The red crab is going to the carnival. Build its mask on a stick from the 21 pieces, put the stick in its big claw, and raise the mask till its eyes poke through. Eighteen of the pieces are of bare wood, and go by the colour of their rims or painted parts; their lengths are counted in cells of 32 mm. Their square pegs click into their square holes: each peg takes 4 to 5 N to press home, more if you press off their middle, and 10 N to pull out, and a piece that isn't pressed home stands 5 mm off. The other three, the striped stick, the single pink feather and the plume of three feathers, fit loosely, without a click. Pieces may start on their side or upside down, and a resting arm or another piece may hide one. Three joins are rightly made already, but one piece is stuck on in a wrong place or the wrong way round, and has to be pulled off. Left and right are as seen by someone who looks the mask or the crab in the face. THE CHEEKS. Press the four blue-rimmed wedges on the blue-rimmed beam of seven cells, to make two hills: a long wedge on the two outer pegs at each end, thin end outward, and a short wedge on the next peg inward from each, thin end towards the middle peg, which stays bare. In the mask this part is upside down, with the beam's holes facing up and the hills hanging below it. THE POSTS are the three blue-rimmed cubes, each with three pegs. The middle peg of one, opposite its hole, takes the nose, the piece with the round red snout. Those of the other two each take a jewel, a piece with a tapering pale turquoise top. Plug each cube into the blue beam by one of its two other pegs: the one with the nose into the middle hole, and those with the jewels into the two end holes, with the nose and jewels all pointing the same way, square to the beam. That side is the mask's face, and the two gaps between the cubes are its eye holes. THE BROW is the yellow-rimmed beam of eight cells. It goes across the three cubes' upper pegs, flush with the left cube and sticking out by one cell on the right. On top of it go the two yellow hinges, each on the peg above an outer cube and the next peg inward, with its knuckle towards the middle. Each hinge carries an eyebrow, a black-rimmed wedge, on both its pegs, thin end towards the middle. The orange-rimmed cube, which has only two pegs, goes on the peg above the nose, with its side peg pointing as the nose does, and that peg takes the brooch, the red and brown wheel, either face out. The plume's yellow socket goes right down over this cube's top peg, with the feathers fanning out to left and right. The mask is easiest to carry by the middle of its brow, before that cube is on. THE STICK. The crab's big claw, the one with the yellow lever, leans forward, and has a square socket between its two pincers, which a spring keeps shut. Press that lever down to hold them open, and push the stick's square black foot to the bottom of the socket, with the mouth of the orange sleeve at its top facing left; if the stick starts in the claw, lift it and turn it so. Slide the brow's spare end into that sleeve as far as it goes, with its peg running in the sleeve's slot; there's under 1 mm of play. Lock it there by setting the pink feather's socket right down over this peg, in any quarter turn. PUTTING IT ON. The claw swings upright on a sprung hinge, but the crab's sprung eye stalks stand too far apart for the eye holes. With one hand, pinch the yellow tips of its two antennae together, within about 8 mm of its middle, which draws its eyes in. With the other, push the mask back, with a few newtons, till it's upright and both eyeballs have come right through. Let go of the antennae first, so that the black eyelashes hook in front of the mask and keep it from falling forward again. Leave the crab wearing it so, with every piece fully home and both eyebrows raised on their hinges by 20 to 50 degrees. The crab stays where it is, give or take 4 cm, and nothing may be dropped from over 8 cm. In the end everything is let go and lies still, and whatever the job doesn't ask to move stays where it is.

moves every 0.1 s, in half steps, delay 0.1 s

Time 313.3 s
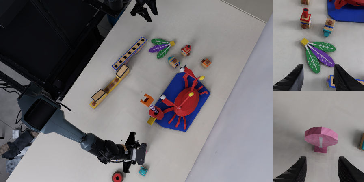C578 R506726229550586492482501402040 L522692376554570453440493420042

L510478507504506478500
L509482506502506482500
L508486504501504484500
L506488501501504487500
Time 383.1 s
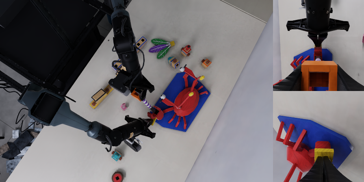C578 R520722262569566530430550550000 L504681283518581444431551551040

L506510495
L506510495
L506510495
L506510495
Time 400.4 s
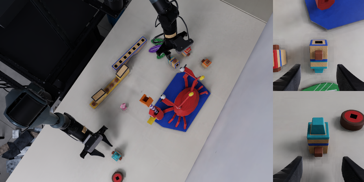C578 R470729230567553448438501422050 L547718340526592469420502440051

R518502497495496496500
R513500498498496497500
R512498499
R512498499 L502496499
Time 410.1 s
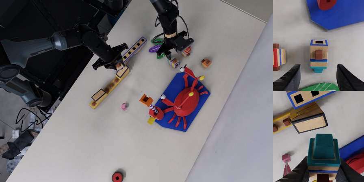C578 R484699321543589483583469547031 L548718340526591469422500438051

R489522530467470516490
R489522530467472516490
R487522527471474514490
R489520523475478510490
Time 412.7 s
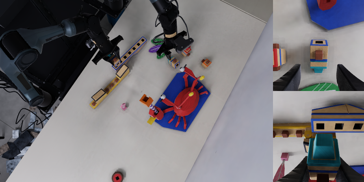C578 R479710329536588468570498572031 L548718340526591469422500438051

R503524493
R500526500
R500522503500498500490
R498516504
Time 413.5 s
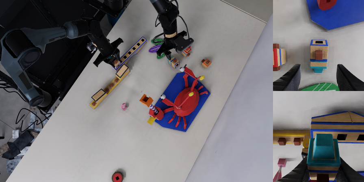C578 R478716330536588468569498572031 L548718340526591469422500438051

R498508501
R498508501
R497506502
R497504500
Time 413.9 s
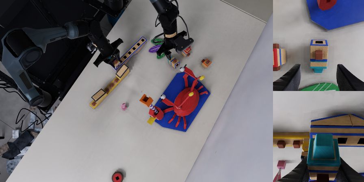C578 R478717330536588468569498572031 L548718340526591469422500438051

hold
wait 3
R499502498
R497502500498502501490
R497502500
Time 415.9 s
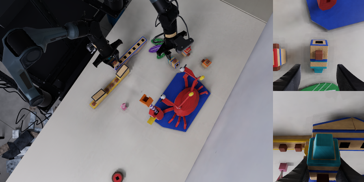C578 R477719330535588467570499571031 L548718340526591469422500438051

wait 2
R501500502
R501502502
hold
R501504502
R502506503
R502508503
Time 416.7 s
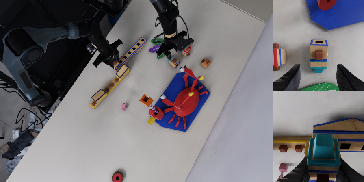C578 R477719330535587467570499571031 L548718340526591469422500438051

R502510503
R501508502
R501506502
R501504502
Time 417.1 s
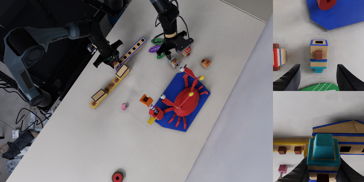C578 R477720330535587467570499571031 L548718340526591469422500438051

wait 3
R500500500 L502506499
L504514495
R500500500500500500514 L507522493
R500500500500500500512 L509530489
R498498501500500500510 L507528490
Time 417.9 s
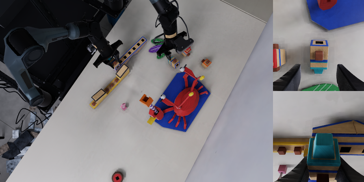C578 R477720330535587467570499572037 L548719340525592469422500437051

R498496501 L507520490
R495488506 L504512492
R491478509 L503510493
R484460509502502499500 L502508496
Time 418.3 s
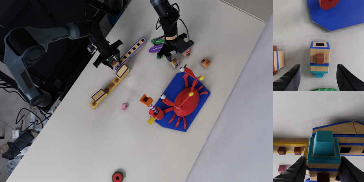C578 R477720330535587466570499572042 L549721340525592469422500437051

R480440510506506498500 L502508496
R477428492514514495500 L501508494
R474426474517520493500 L502508496
R472432454523528491500 L502508496
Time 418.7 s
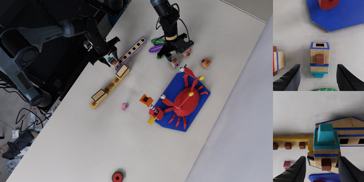C578 R474713331536588468572496570042 L549721339525591469422500437051

R472442434525536490500 L502508496
R473452428526542489500 L502508496
R475458434528542487500 L502508496
R478464442529542486500 L500506497
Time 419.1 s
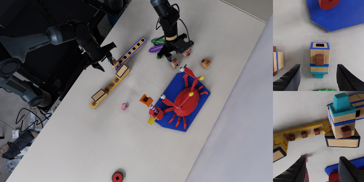C578 R470705320535589471583484554042 L549722339525591469422500437051

R481468447531540485500 L500502497
R485472452531540485500
R487474455531540485500
R490474458531542485500
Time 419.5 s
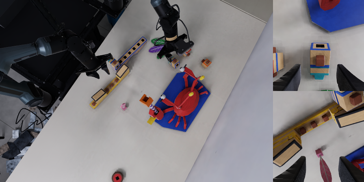C578 R466700310536590477591471528042 L549722339526591469422500437051

R489476461531542485500
R490478463530542483500
R490478463530540483500
R492478464529540482500
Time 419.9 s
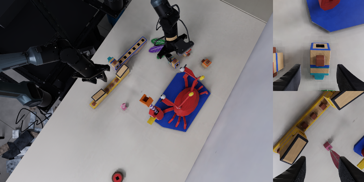C578 R464698303538591480593463505042 L549722339526591469422500437051

R491478467529540482500
R491478467529542482500
R491478467529542482500
R492478469529542482500
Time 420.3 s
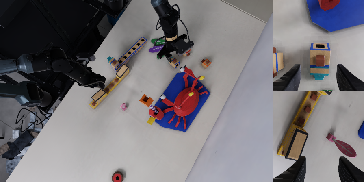C578 R462696296542589483586455476042 L549722339526591469422500437051

R491478470529540482500
R491478470528540480500
R491478470529540479500
R492478471528540477500
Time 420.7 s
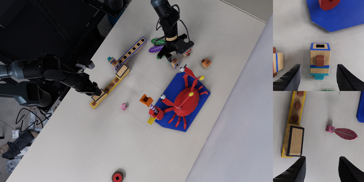C578 R460694291545588485576453454042 L549722339526591469422500437051

R492478471528540477500
R492476471528540477500
R492476471528540477500
R490476473527540476500
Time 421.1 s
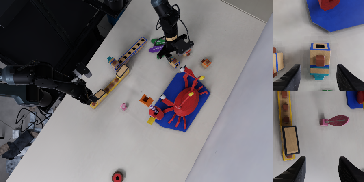C578 R458692285550585485559454433042 L549722339526591469422500437051

R490478473527540476500
R490476473526540474500
R490476473526540474500
R490476473526540474500
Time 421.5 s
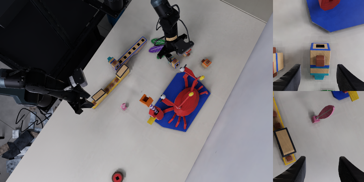C578 R456690280556581484534459415042 L549722339526591469422500437051

R490476473526538474500
R489476474525538472500
R489474474523538471500
R487474472523538471500
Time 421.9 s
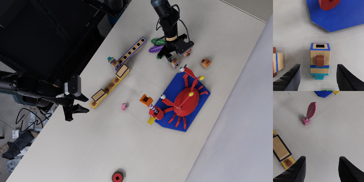C578 R453689275561577481513467407042 L549722339526591469422500437051

R487474472523538471500
R486474473523538471500
R487474475522538469500
R493478483515526477500
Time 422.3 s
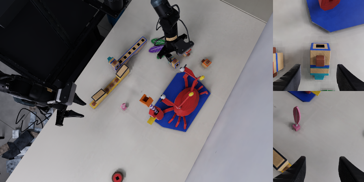C578 R450687270566571475485479403042 L549722339526591469422500437051

R494480485514522478500
R494480485512520479500
R492478486511520477500
R495480489509516481500
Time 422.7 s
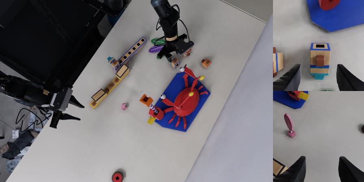C578 R448686268568567472472488405042 L549722339526591469422500437051

R496480488507516483500
R495480486509518481500
R495480486509518481500
R496480491506514484500
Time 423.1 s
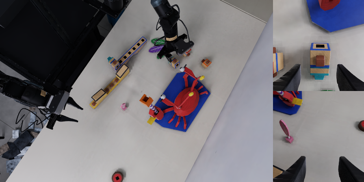C578 R447685266570564468463494407042 L549722339526591469422500437051

R498482494503508488500
R501482494500504490500
R502484496499502491500
R503484498499500491500
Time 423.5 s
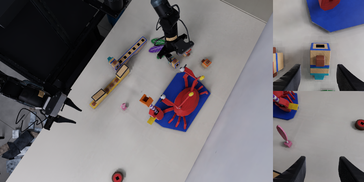C578 R446684265570563467459497409042 L549722339526591469422500437051

R503484500498500494500
R503484500498500494500
R503484500498500494500
R503484500498500494500
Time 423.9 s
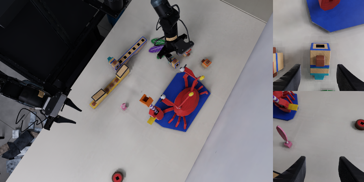C578 R446684265570563467459498409042 L549722339526591469422500437051

R503484500498500494500
R502484499498500494500
R502484499498500494500
R503484500498498494500
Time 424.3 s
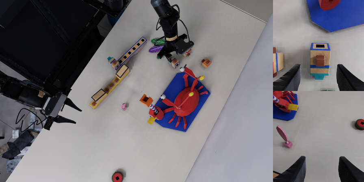C578 R446684265571563467459498409042 L549722339526591469422500437051

R503484500498500494500
R503484500498500494500
R503484500498500494500
R502484499495500494500
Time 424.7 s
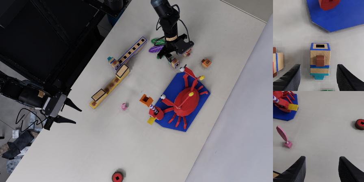C578 R446684265571563467458498409042 L549722339526591469422500437051

R502484499496500495500
R503484498498500494500
R503484500498498494500
R503484500498498494500
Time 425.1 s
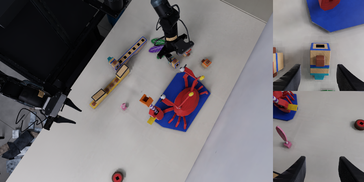C578 R446684265571562466459498409042 L549722339526591469422500437051

R503484500498500494500
R503484500498500494500
R503484500498500494500
R503484500498500494500
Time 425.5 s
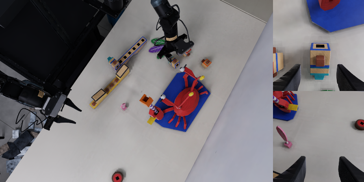C578 R446684265571562467459498409042 L549722339526591469422500437051

R503484500498500494500
R503484500498500494500 L501508494
R503484498498500494500 L502514489
R503484498496498495500 L505522487497502500500
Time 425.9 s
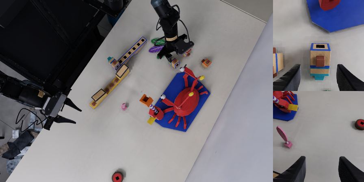C578 R446684265571562467458498409042 L549723339526591469422500437051

R503484500496498495500 L504526482
R503484500498500494500 L503524483
R503484500498500494500 L501518487
R503484500498500494500 L502514489
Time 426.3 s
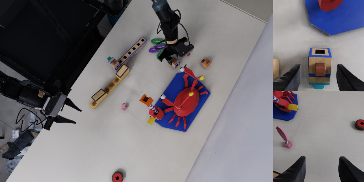C578 R446684265571562467458498409042 L550728337525591468422500437051

R503484500498500494500 L502514489
R503484500498500494500 L502516489
R503484498498500494500 L500514490
R502484499496500495500 L499510491
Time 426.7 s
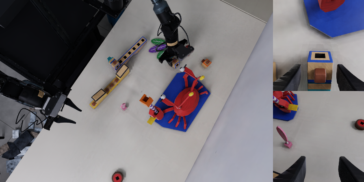C578 R446684265571562467458498409042 L551730336526591468422500437051

R503484500496498495500 L499508491
R503484500498498494500 L499506491
R503484500498500494500 L498502494
R503484500498500494500 L496500495500502500460
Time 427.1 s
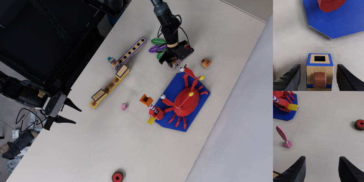C578 R446684265571562467459498409042 L552731335526591468422500437051

R503484500498500494500 L496500495500502500460
R503484500498500494500 L496500495500502500464
R503484500498498494500 L495500496500502500469
R503484500498500494500 L495500496500502500469
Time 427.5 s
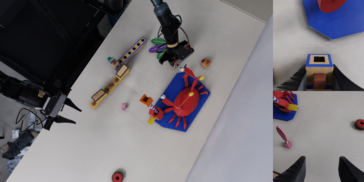C578 R446684265571562466458498409042 L552731335526591468422500438031

R503484500496498495500 L495500496500502500469
R503484500498500494500 L496500498
R504484499498500494500 L496500498
R503484500498500494500 L496500498
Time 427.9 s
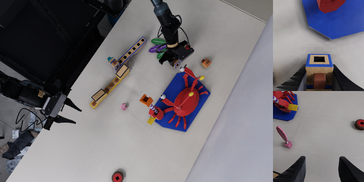C578 R446684265571562467458498409042 L552731335526591468422500438031

R503484500498500494500 L496500498
R503484498496500495500 L496500498
R503484498496498495500
R503484500498498494500
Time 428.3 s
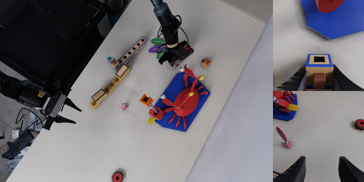C578 R446684265570562466458498409042 L551731335525591467421500438031

R503484500498498494500
R503484500498500494500
R504484499498500494500
R504484499498500494500
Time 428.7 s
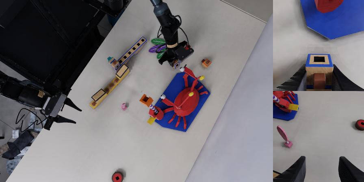C578 R446684265571562467459498409042 L551731335525591467421500438031

R503484500498500494500
R503484500498500494500
R503484500498500494500 L500498500
R503484498498500494500 L500496500
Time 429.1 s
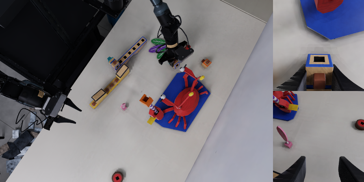C578 R446684265571562467459498409042 L551731335525591467421500438031

R503484498496500495500 L498484501
R503484500496498495500 L498472501
R503484500498500494500 L492452506
R503484500498500494500 L485438511501500502490
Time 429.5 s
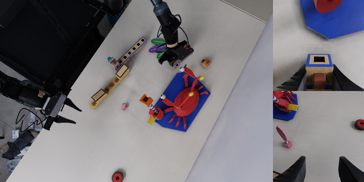C578 R446684265571562466459498409042 L550729335525591467421499438031

R503484500498500494500 L466436522502500503490
R503484500498500494500 L450442533502500506490
R503484500498500494500 L447456536502498506490
R503484500498500494500 L437470543507498510490
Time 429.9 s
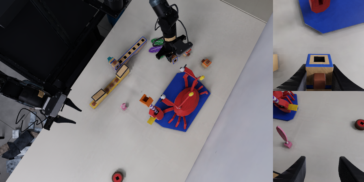C578 R446684265571562466458498409042 L546720338524591467421499439031

R503484500498498494500 L431476545508496511490
R503484498496498495500 L428476547509496513490
R503484500496498495500 L425480549513496515490
R503484500498500494500 L422482549517494517490
